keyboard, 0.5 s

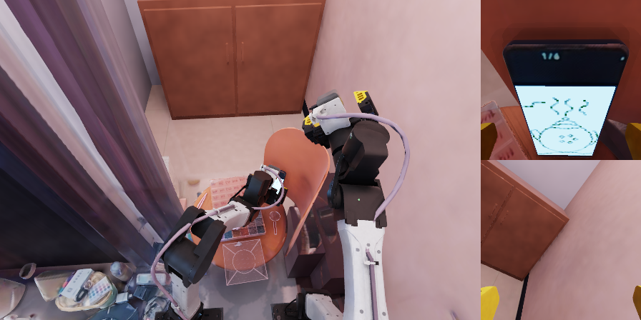R 214 361 466, 3 -9 100, 79 -61 -8, 93. L 100 772 534, 41 51 76, 88 1 -48, 93. Camera 894, -1 76 65, 100 2 0

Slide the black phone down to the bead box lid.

L> a34 r24 s37 i5 l3
